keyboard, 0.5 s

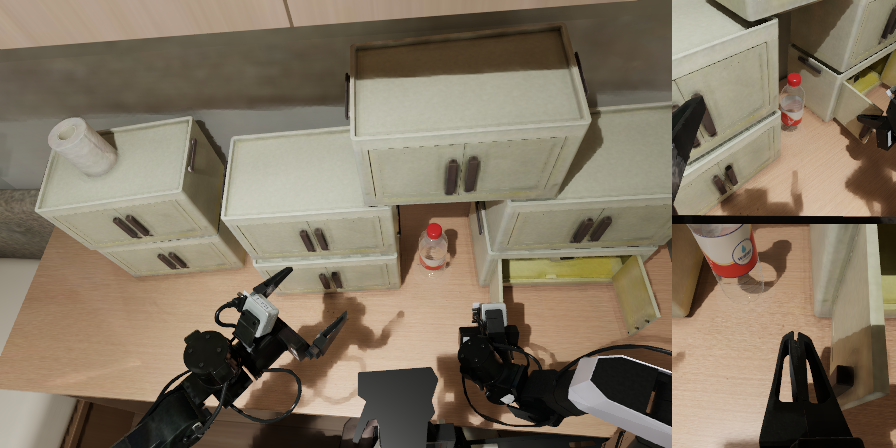R 137 915 289, -2 46 89, 100 4 1, 0. L -141 645 240, 66 16 74, 75 -1 -67, 110. Camera 1059, -14 87 48, 99 16 0

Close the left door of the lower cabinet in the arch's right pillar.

R> d68 f6 w14 k2 e3 l1
